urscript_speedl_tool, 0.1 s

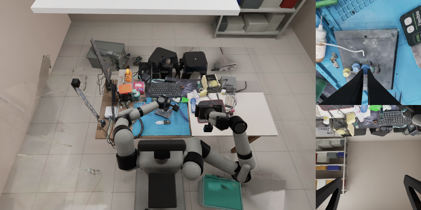R 262 806 463, 0 62 78, -100 1 0, 89. L 56 1181 654, 1 100 1, -45 1 -90, 6. Camera 1228, 0 86 51, 100 0 0

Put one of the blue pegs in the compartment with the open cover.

speedl(in_tool([0.000, 0.000, 0.000, 0.00, 0.00, 0.00]), a=5) # right
rq_move(3) # right
speedl(in_tool([0.001, -0.004, 0.007, 0.00, 0.00, 0.00]), a=5) # left
rq_move(242) # left
